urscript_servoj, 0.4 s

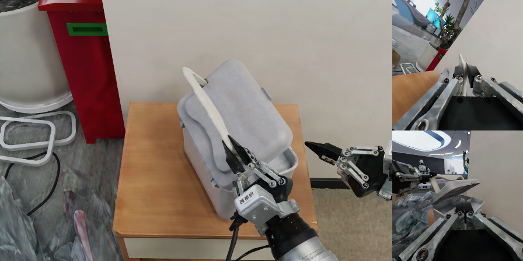R joints -12 71 11 64 28 -14 -52, 737 -19 641, 50 86 4, 86 -50 7, 0. L joints 15 -85 14 -90 -41 -10 -77, 707 124 691, 88 46 10, 30 -72 63, 10. Camera 301 195 1263, 60 -3 -80, -2 -100 2
servoj([-0.2059, 1.2413, 0.1891, 1.1123, 0.4910, -0.2421, -0.9066]) # right
rq_move(255) # right
servoj([0.2679, -1.4779, 0.2420, -1.5726, -0.7092, -0.1788, -1.3434]) # left
rq_move(229) # left

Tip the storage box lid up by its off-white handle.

servoj([-0.1609, 1.2919, 0.1661, 1.0549, 0.4698, -0.2303, -0.8844]) # right
rq_move(255) # left
